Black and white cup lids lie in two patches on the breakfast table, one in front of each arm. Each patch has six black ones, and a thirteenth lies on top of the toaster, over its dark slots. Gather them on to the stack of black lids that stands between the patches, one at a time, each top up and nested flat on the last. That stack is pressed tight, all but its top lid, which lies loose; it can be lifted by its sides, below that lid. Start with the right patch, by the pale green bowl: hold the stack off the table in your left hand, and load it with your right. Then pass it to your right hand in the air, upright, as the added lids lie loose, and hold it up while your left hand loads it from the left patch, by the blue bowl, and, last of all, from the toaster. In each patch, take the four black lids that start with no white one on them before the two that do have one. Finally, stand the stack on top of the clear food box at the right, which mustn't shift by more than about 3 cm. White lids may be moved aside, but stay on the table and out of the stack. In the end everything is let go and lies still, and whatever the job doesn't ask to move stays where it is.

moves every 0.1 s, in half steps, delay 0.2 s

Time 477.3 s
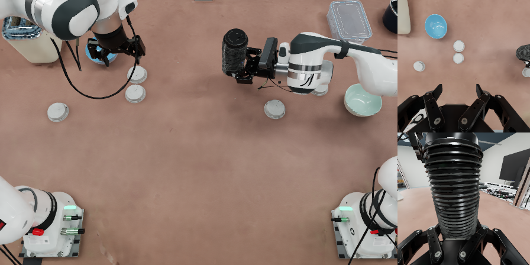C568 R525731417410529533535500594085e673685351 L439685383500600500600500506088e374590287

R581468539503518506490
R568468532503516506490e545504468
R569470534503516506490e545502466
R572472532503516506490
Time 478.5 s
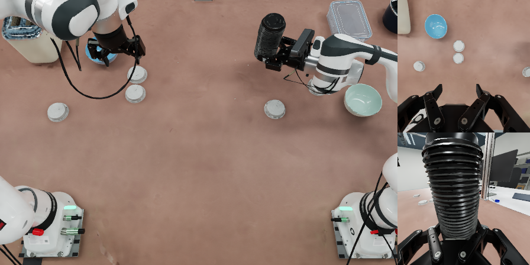C568 R556730434419528552554500584085e689686340 L439685383500600500600500506088e374590287

R581468537504514502490
R568468530504512502490
R570468532504514502490
R569470536504514502490
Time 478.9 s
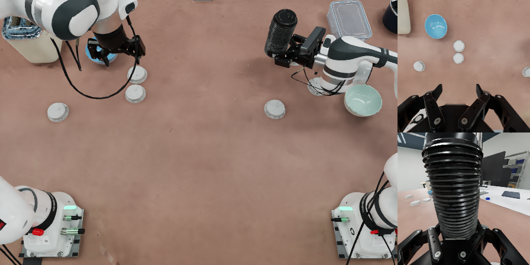C568 R568731439424528558561501579085e693684335 L439685383500600500600500506088e374590287

R577470540506516502490
R565470538506514502490
R571470542506514502490e518482481
R575470544504516504490e517482483
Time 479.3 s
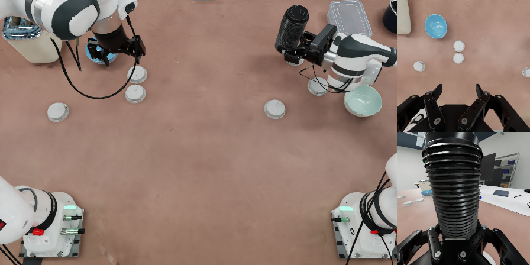C568 R579731444428528563566501575085e697684332 L439685383500600500600500506088e374590287

R580476547504516502490
R565478538502512500490
R569472540504512502490
R571472542504514502490
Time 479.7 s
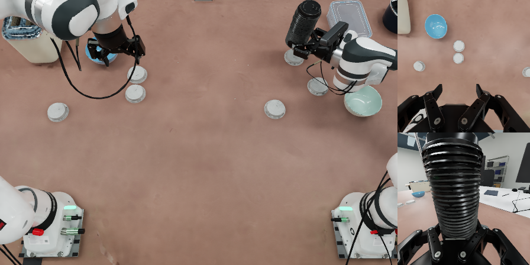C568 R589731449433528568571501570085e699683329 L439685383500600500600500506088e374590287

R578472547506514502490
R565470539506512502490
R567470542506512504490
R571468544506514504490
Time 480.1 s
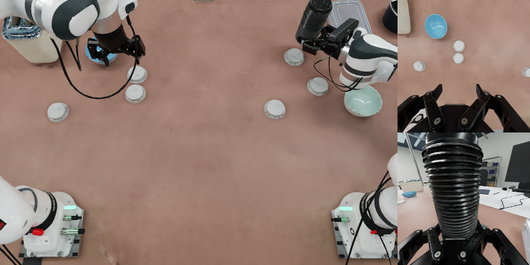C568 R601731455439529574577500564085e700682327 L439685383500600500600500506088e374590287

R578466549506516504490e507490491
R565466543506512504490e506490495
R567472542504512504490
R569480540502512502490
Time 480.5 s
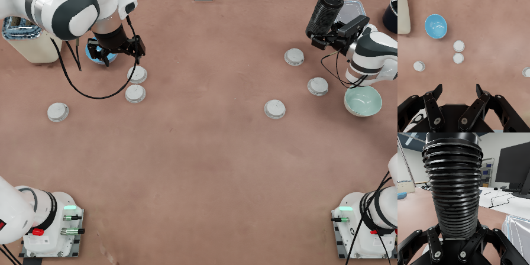C568 R613730461444528578581500558085e702682326 L439685383500600500600500506088e374590287

R581478545504514500490
R565476538504512500490
R567478540504512502490
R569480542504514502490
